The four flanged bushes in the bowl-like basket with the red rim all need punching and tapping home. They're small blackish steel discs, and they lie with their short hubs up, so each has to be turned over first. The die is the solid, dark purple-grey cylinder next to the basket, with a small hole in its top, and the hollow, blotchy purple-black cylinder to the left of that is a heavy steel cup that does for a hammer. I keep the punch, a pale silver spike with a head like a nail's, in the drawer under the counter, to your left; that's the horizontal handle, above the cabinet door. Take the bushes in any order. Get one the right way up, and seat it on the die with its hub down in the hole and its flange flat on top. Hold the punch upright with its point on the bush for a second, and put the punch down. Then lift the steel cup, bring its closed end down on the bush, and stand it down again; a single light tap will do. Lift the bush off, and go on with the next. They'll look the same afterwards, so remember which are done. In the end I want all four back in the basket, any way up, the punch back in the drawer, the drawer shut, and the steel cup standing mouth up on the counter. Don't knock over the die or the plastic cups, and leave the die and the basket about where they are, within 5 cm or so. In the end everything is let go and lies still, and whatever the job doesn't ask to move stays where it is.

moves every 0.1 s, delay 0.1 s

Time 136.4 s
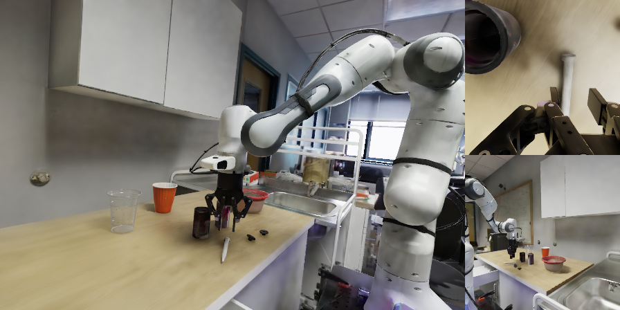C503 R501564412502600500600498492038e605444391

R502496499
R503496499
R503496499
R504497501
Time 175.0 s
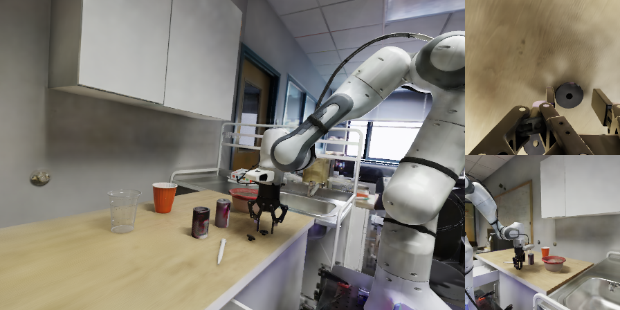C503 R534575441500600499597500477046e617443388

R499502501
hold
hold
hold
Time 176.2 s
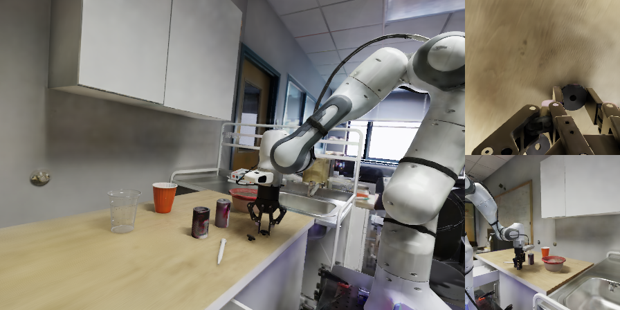C503 R534576441500600500597500477031e616443388

R483458504500500500469
R469443507
R451435511
R439435513
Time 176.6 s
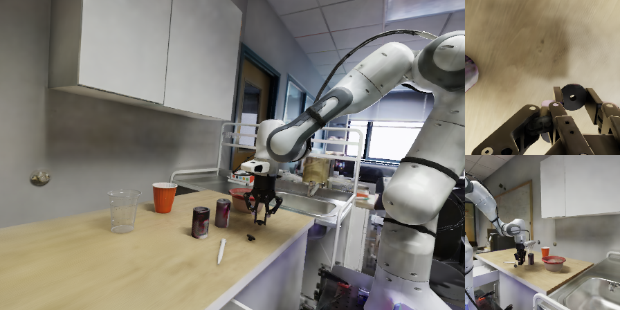C503 R528565443499600501597501477031e617444387

R432442514
R427452515497500497490
R431470514496500497490
R436483514496500497490
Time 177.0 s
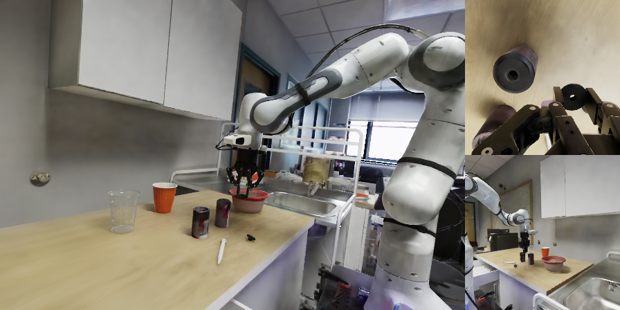C503 R510546448498600503597503477031e613444391

R454501510496500497490
R470512505497500497490
R484512501497499497490
R491508498498499498490
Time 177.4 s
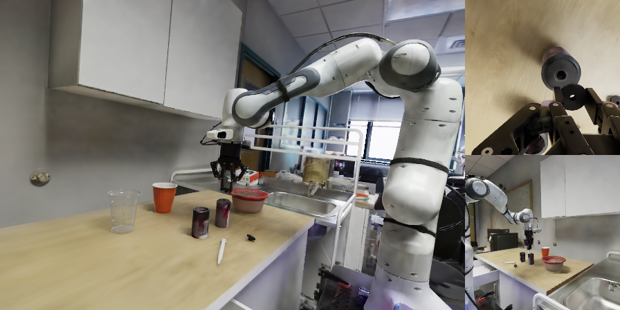C503 R497545451499600501597501476030e603445400

R494502497
R496499496
R497499496
R497500496
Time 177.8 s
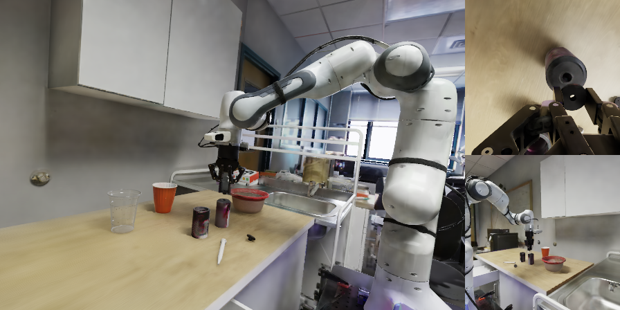C503 R496546452499600501597501477030e601445401

R498500496
R498501497
hold
hold
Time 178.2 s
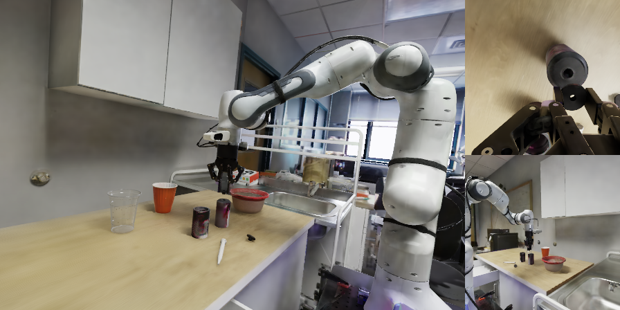C503 R496546451500600500597500477030e601446402

hold
hold
hold
hold
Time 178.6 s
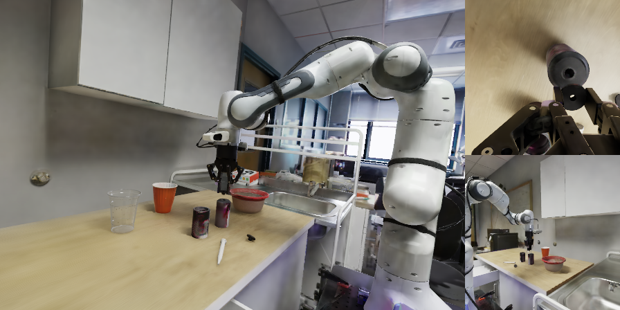C503 R495546451500600500597500477030e600446402

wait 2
R502502506
R503505511
R503509512
R502514512
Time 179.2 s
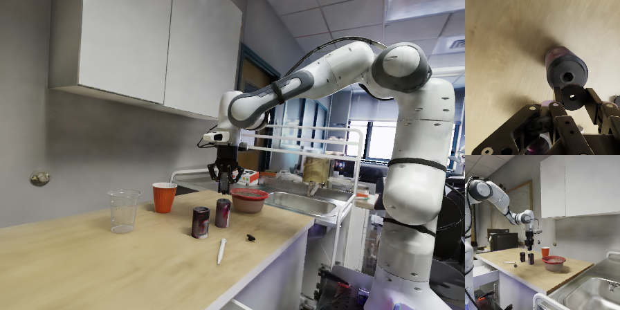C503 R496546452501600500597499476030e600446402

R500514508
R498514506
R498510504
R498506503
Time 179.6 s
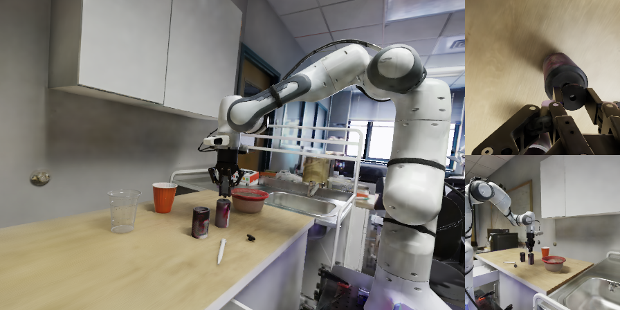C503 R497550454502600499597498476030e599446404

R498503503
R499502503
R499502503
R499502503
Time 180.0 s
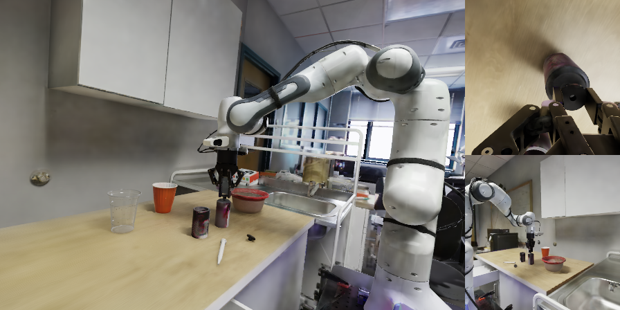C503 R497550454502600499597498476030e598446404

R500503502
R501503502
R502502501
R502501500
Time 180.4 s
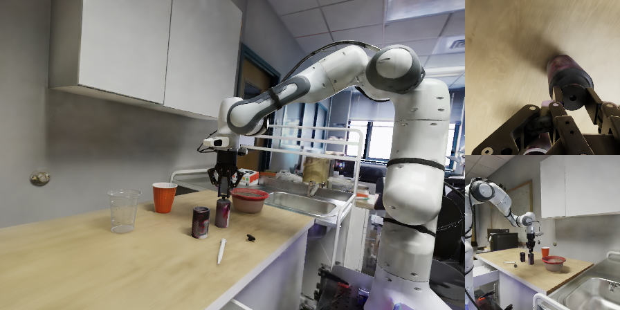C503 R496551455501600500597499477030e598446404

hold
R501499498
R500498498
R501498498
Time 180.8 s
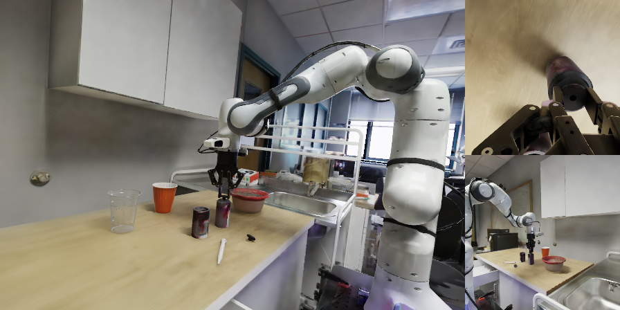C503 R496551455500600500597500477030e598446404

R501498499
R501498499
R501498499
hold
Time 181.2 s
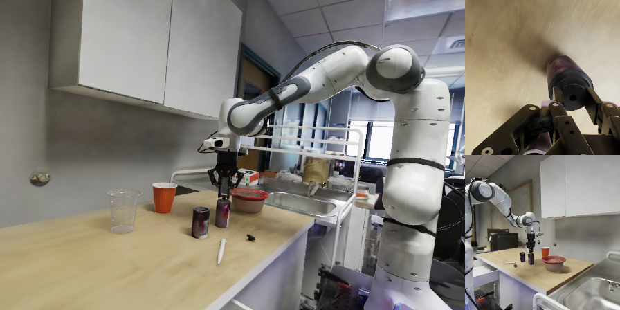C503 R496551455500600500597500477030e598446404

hold
hold
hold
R501501499
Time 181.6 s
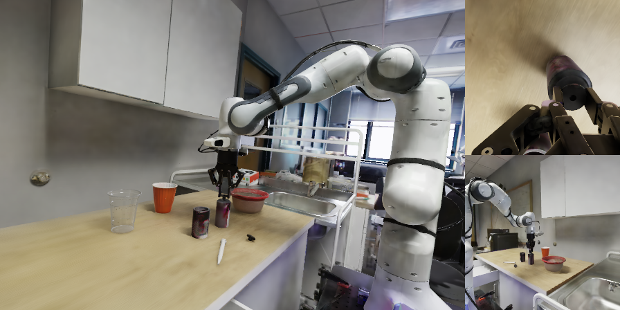C503 R497551455500600500597500477030e599446404

R501502498
R501503499
R500503499
R499503499
R499503500
R498504500
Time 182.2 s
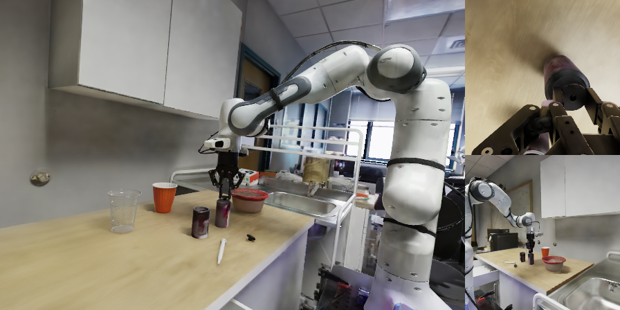C503 R497552454501600500597499477030e599446404

R498504500
R498505500
R498507500
R498507500
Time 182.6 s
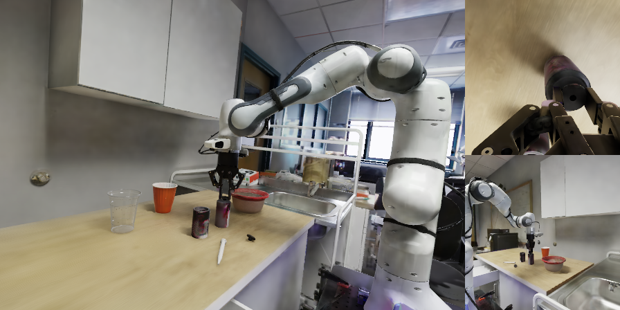C503 R497552454500600500597500477030e599446404

R499507500
R499507500
R499507500
R500506500
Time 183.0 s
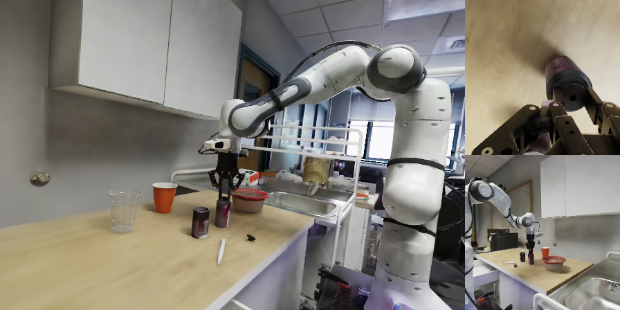C503 R497552454500600500597500478030e599446404

R500506500
R500506500
R500504500
R500503500
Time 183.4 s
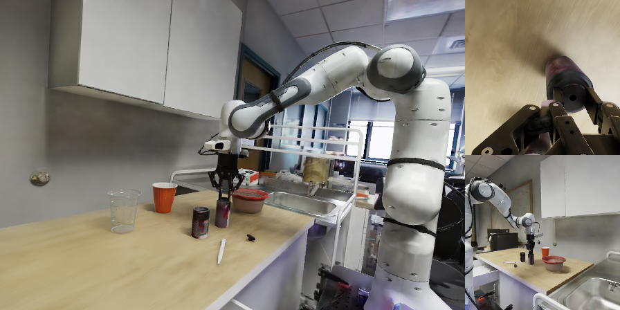C503 R497553454500600500597500478030e599446404

R500503500
R500503500
R500503500
R500503500
R500503500499501499514
R500503500499501499507
R500494500499501499507
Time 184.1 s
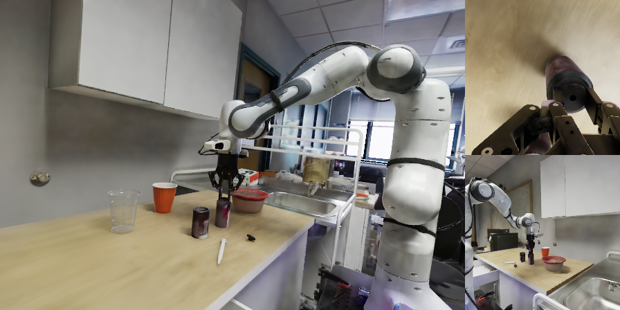C503 R497553454500600500597500477033e599446404

R499486500
R499478487499499499500
R499472474500497500500
R500475449500495500500
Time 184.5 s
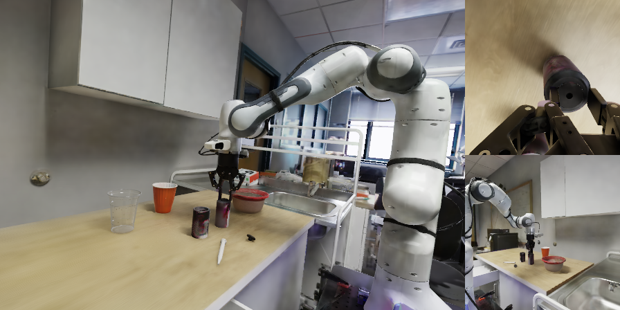C503 R497553453501600500597499477037e599446403

R502481429500493501500
R506493416501491501500
R510502412501491501500
R510510419501492501500
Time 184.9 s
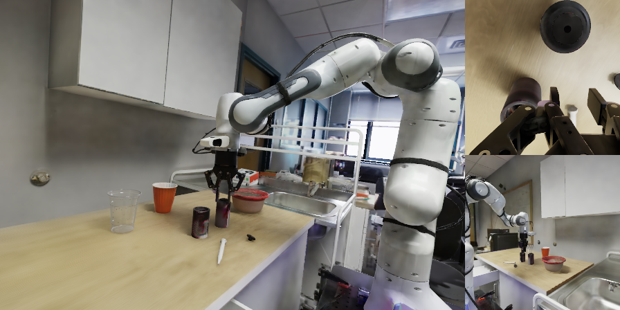C503 R496551433502600498599498485037e602445398

R508515427502493503500
R506520447501495503500
R504523463501496503500
R502519481501498503500
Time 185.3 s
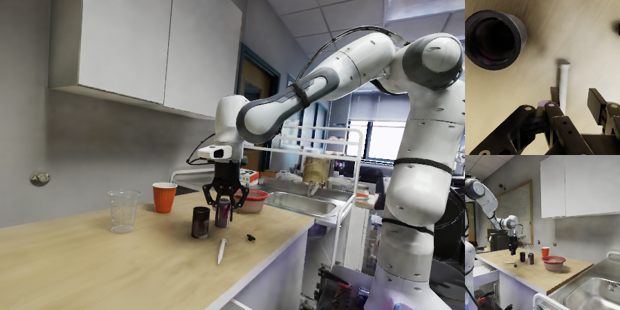C503 R499558411503600499600497493037e605444392

R498515492501499503500
R495506497500500503500
R493500498
R492496498
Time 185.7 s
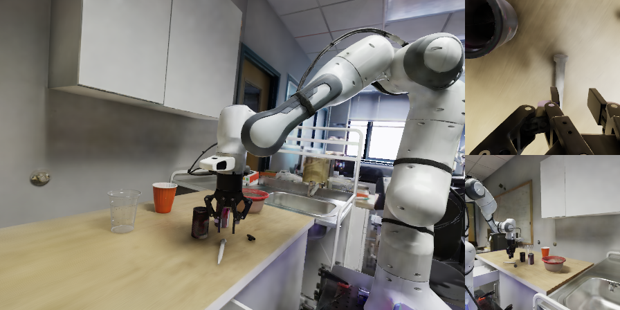C503 R501564409503600499600497494037e604444392

R492494498
R493494498
R494494498
R496495498
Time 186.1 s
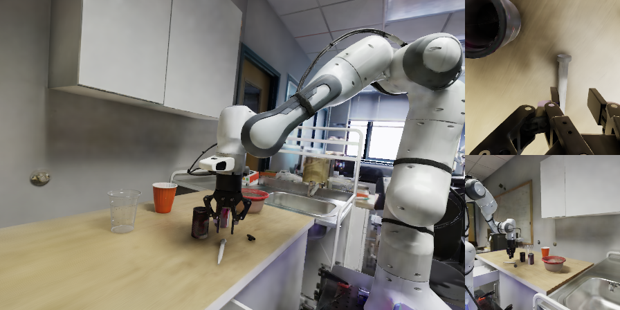C503 R500565408501600499600499494037e604444392

R497495499
R498496500
R499497501
R501498501
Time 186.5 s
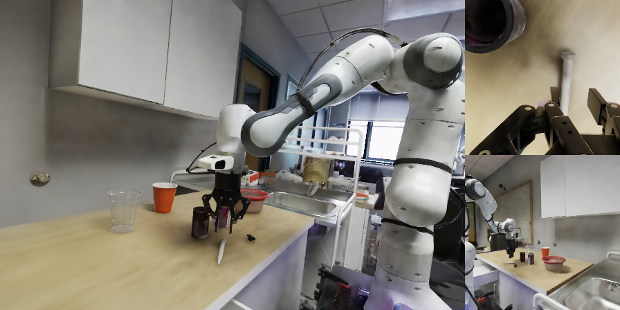C503 R498564408500600499600500494037e604444392

R502499501
R502499500
R502499500
R502500499
R502500499
R502500500
R502500500
R502500500
hold
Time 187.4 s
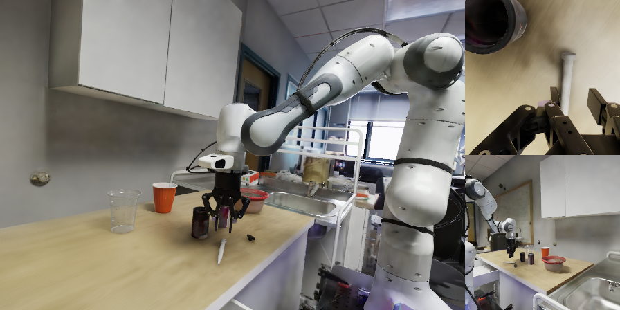C503 R498563408500600500600500494037e604444392

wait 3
R500509500
R501518500
R500527500
R498534500
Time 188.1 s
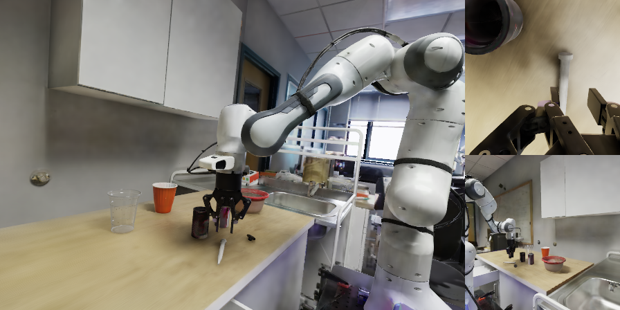C503 R500564408501600499600499494037e604444392

R496533501
R495530501
R494525502
R494522502
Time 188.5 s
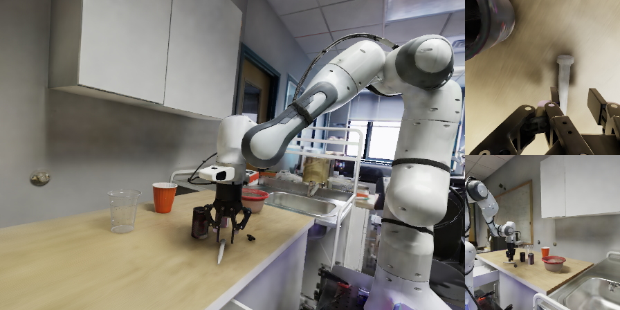C503 R500572408502600498600498494037e601445394

R494517502
R494513502
R494509502
R495507502
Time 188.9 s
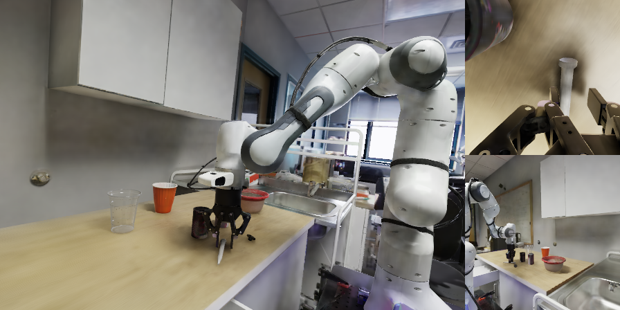C503 R500575407502600498600498494037e599446395

R495507502
R495507503
R496507502502500501462
R497505500501500501462
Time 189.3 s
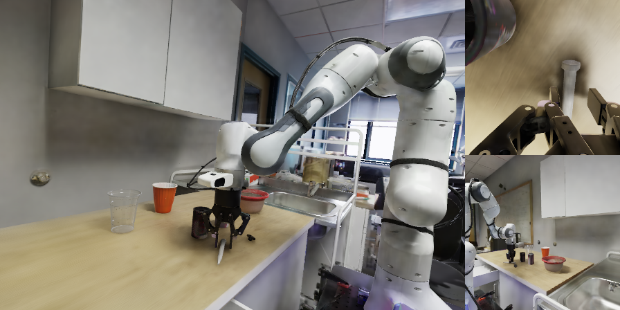C503 R499575408501600499600499494036e598446396

R498503499500500500465
R499500499500500500475
R500488500501500500484
R499476501502500500487
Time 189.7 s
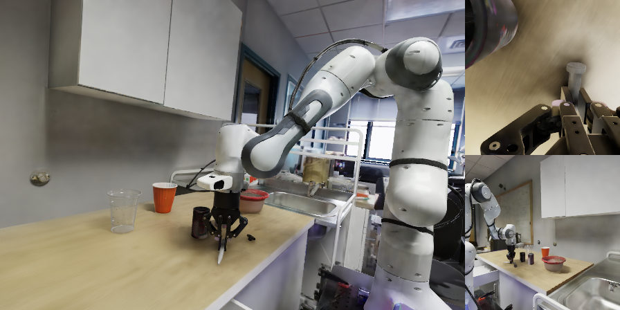C503 R499577408500600499600500494013e598446396

R499456513512500499487
R499438524522500498487
R500429534531500498490
R501427538536501498490
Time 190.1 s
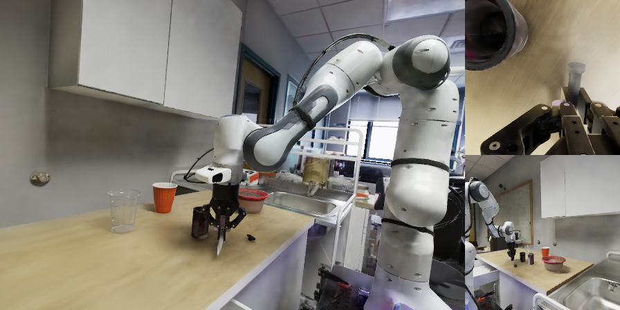C503 R497568412501599512600500495012e601445394

R502431541539501498490
R502436543539502498490
R501441544539502498490
R500443545539503498490
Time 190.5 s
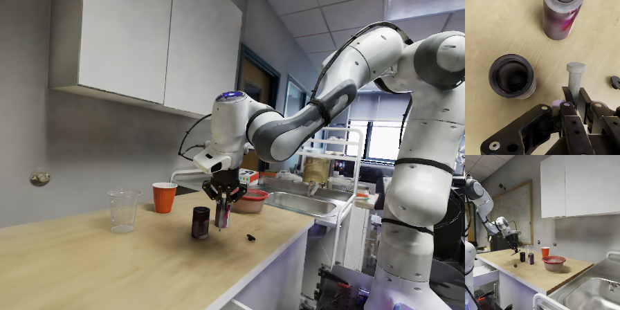C503 R497550424502586551600500496012e606444389

R500446546539503498490
R498448545539503498490
R496453544538503498490
R495457544538503498490
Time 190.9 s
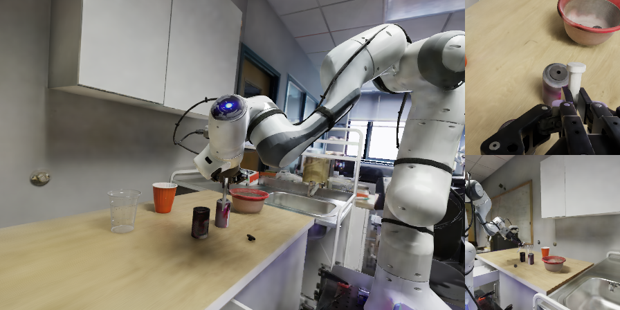C503 R497534437502557582600500497012e604445389

R495463542536503498490
R495468540535503498490
R496481533530504498490
R497491527525504499490
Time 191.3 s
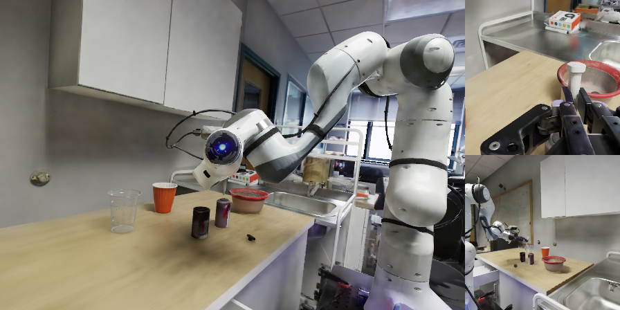C503 R496524449503521598600500497012e596446393

R498504516516504499490
R499511508509503500490
R501511503504503500490
R502508502503504500490
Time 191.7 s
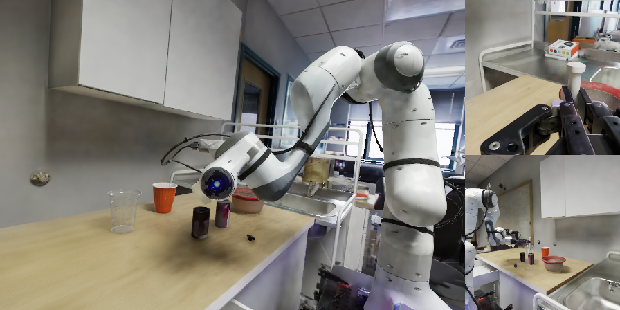C503 R495528454503506600600499497012e587450399

R502500502503504500490
R502496503503504500490
R502492504502504500490
R502492504502504500490
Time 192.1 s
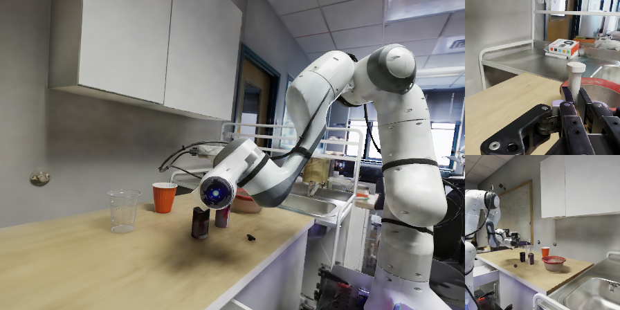C503 R495531454503505600600500497012e584451400

R503492504502504500490
R503492504502504500490
R502494503502503499490
R502496502
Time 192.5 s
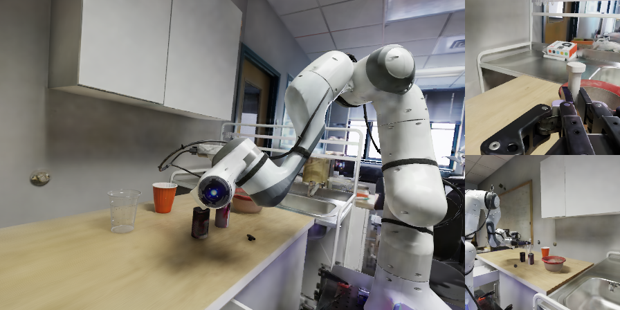C503 R495529454505504600600500495012e584451401

R501498501
R501499500
hold
hold
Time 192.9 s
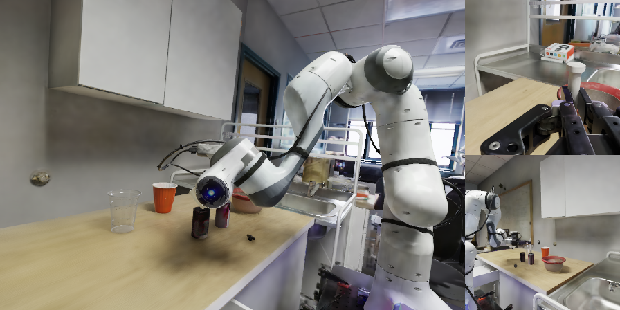C503 R495529455506503600600500494012e583452401

hold
hold
R501503499
R500506499
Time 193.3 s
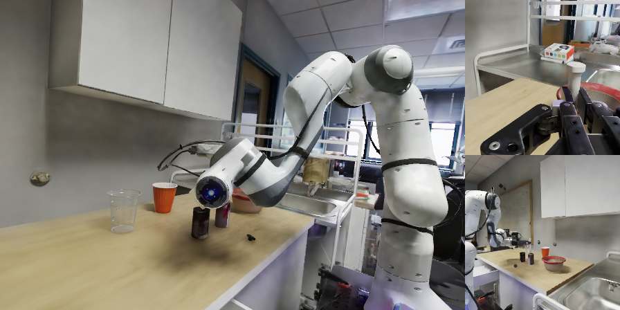C503 R495529455506503600600499494012e583452401

R501509499
R501511499
R500512500
R500512500
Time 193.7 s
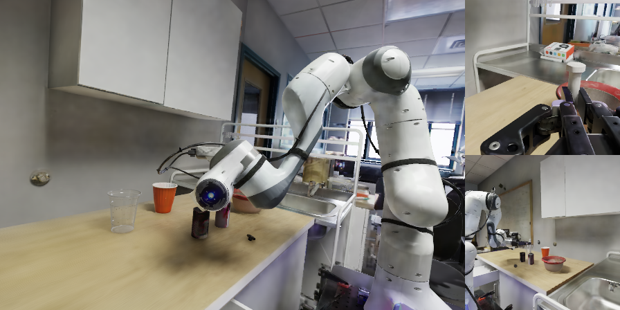C503 R495530454506503600600498494012e582452401

R500510500
R500510500
R500510501
R500510501
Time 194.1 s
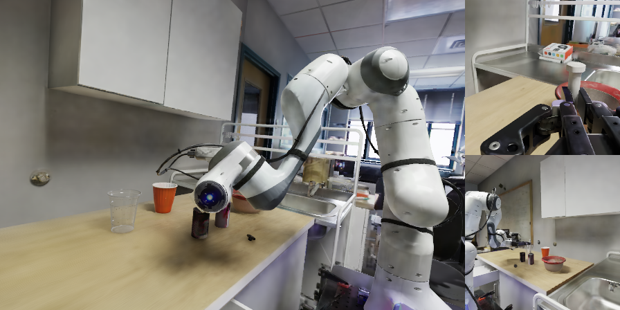C503 R496531454507503600600498493012e581453401

R500510501
R499510501
R499510501
R499510501
R499510501
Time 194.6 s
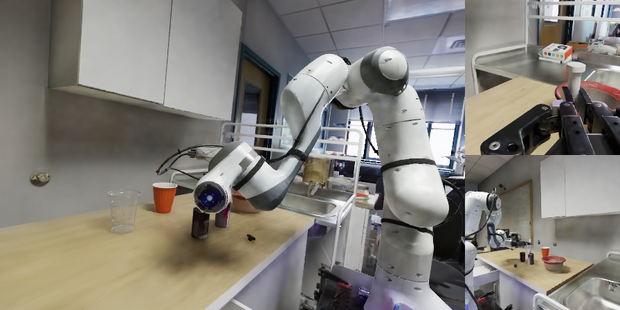C503 R496531454507502600600499493012e581453401

R499510501
R499510501
R499510501
R499510501
R499510501
R499501501
R499491501
R499480500498499501490
R499468499497499501490
R501470490487499501490
R504476481478499501490
R506487471470499502490
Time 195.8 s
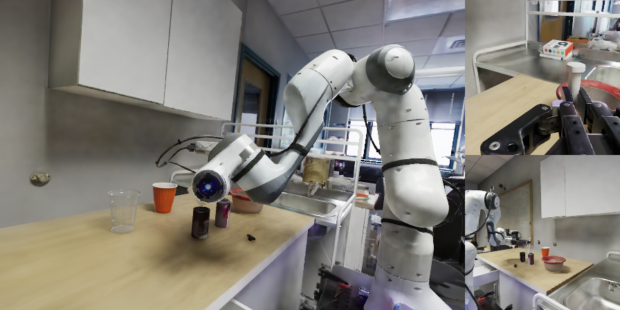C503 R495528453508509599600499493012e585451399

R508495465466498502490
R508504463464498503490
R508511463464498503490
R508516464464498503490
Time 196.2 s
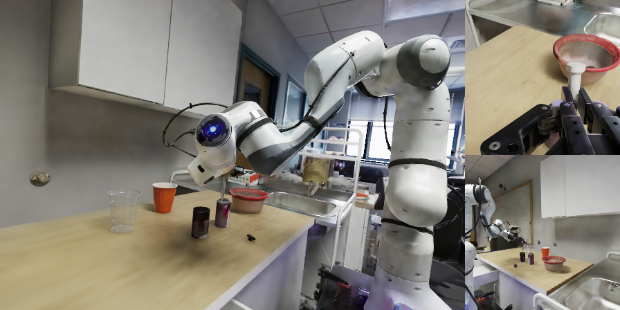C503 R496530442508544589600499492012e597446392

R508520466463497503490
R508524467463497503490
R509525467463497504490
R510528466464498504490
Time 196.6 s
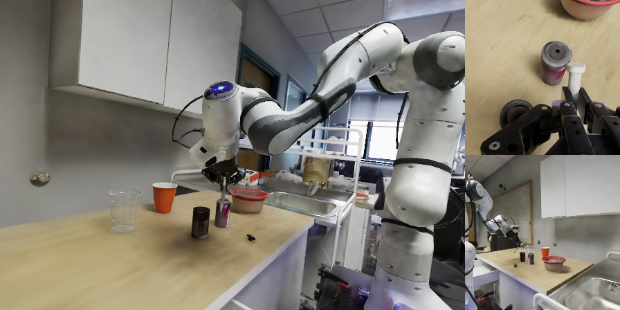C503 R496539429507577563600498492012e604445389

R510530465464498504490
R509533464465498505490
R508536463465498505490
R508538468470498505490
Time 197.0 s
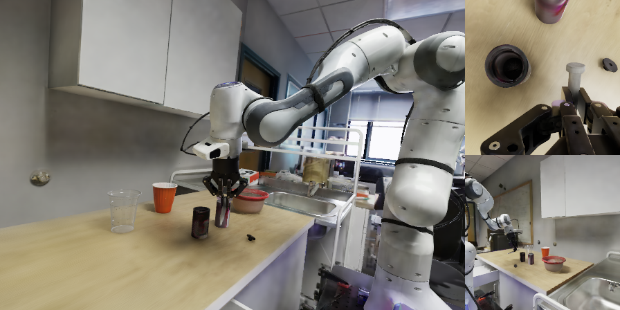C503 R498550417506596527600497491012e606444390

R507540473474498505490
R504538483484498504490
R502536491491498504490
R500531496496498503490
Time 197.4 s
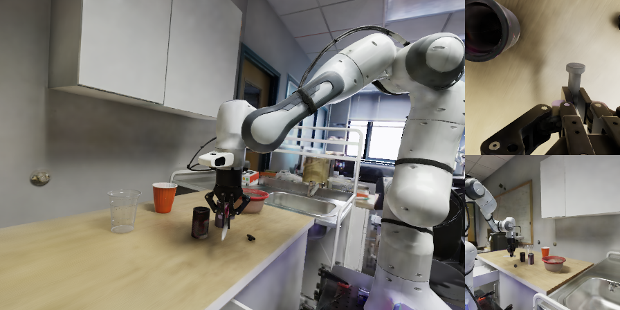C503 R500563410503600502600497492012e605444392

R499527497498498503490
R498522499499498503490
R498518500500498503490
R499514501501498503490
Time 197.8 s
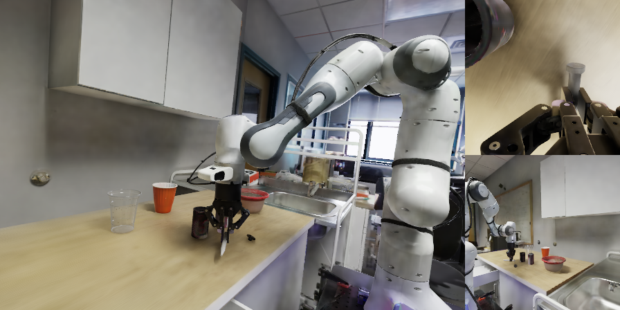C503 R500572408503600499600497492012e600445395

R499512502501498503490
R499509503502498503490
R499508504502498503490
R500504504503498503490
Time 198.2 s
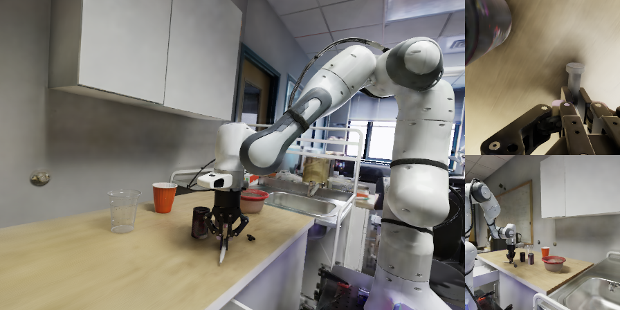C503 R500576408503600498600497492012e598446396

R500502504503498503490
R501502504502499502490
R501502503502499502490
R501501503502499502490
